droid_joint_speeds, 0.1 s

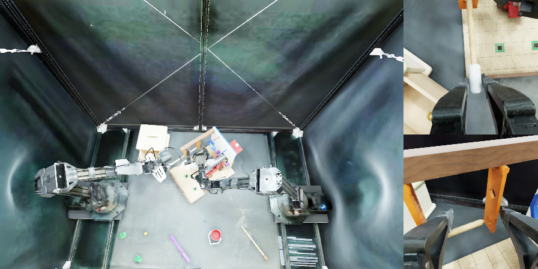R joints -7 33 8 -98 69 133, 256 25 143, 96 26 -14, 26 -97 0, 62. L joints 22 -16 49 20 23 -29, 157 167 117, 32 -47 -82, -82 -58 1, 14. Camera -209 9 1248, 44 -1 -90, 2 -100 2

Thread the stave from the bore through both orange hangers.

[0.00, 0.00, 0.00, 0.00, 0.00, 0.00, 0.00, -0.04, 0.05, -0.01, -0.05, 0.05, 0.05, 0.84]
